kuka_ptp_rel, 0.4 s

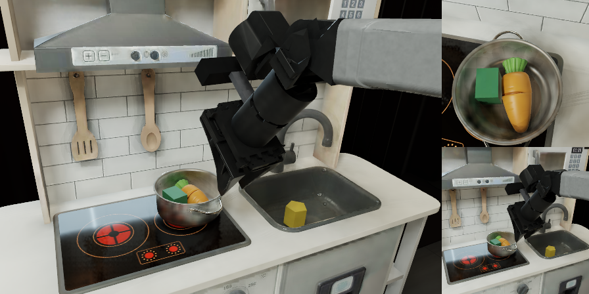R joints 11 89 85 -46 -1 0, 378 77 156, 62 15 -77, 21 -98 -2, 37. Camera -21 300 421, 82 -40 -41, -42 -90 5

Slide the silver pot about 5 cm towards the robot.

PTP_REL {A1 0.10, A2 0.04, A3 -0.07, A4 0.12, A5 0.34, A6 -0.08}
GRIP(37.5)
